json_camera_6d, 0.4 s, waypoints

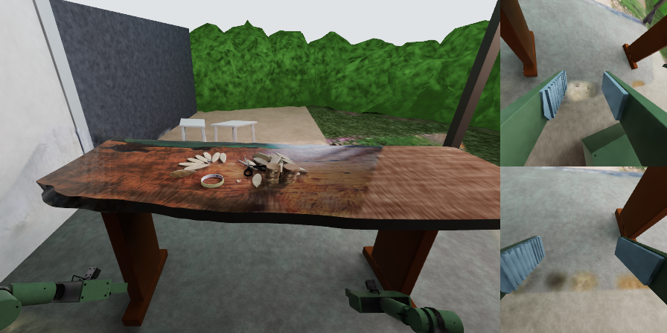R 387 441 831, -3 28 96, 100 0 3, 86. L -381 346 677, 40 37 84, 92 -21 -34, 45. Base. Camera 456, 0 -90 -44
{"right": {"position": [0.387, 0.441, 0.831], "rotation": [-0.006, -0.960, 0.280, 1.000, 0.002, 0.026], "gripper": 0.086}, "left": {"position": [-0.381, 0.346, 0.677], "rotation": [-0.047, -0.907, 0.418, 0.916, -0.206, -0.343], "gripper": 0.045}, "base": [0.000, 0.000, 0.000]}

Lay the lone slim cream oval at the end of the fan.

{"right": {"position": [0.387, 0.441, 0.831], "rotation": [-0.006, -0.960, 0.280, 1.000, 0.002, 0.026], "gripper": 0.086}, "left": {"position": [-0.370, 0.234, 0.566], "rotation": [-0.147, -0.723, 0.675, 0.928, -0.337, -0.160], "gripper": 0.045}, "base": [0.000, 0.000, 0.001]}
